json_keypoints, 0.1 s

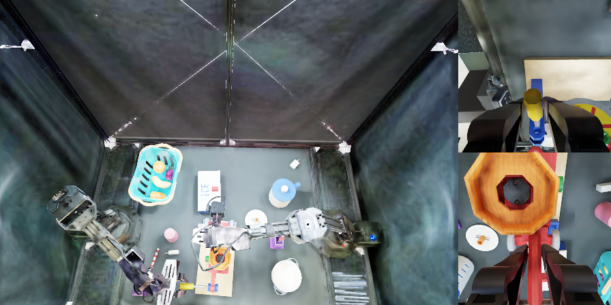R -62 32 217, 15 0 -99, 5 100 1, 15. L -218 143 138, -4 -40 -92, 100 -7 -1, 17. Camera -229 5 1247, 44 -1 -90, 2 -100 2
{"right": {"points": [-80.4, 32.4, 335.8, -63.1, 15.1, 217.0, -61.5, 49.8, 217.3]}, "left": {"points": [-213.8, 190.8, 248.3, -199.7, 141.6, 138.2, -236.5, 144.3, 138.4]}}

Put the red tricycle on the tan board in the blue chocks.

{"right": {"points": [-80.8, 30.0, 337.9, -63.1, 21.0, 219.2, -62.2, 41.0, 219.5]}, "left": {"points": [-213.4, 188.3, 249.1, -208.0, 139.9, 139.0, -228.0, 141.3, 139.2]}}
